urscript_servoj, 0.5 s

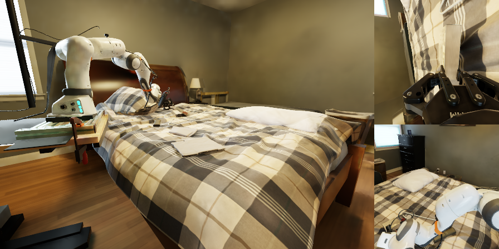R joints 35 78 15 -58 -113 140 32, 681 541 88, 86 6 -50, -50 -4 -86, 28. Camera 219 -1064 305, 34 91 -23, 93 -36 0
servoj([0.6116, 1.3560, 0.2607, -1.0072, -1.9783, 2.4368, 0.5614])
rq_move(175)

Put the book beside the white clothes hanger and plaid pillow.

servoj([0.6011, 1.3619, 0.2676, -1.0000, -2.0045, 2.4592, 0.5654])
rq_move(255)
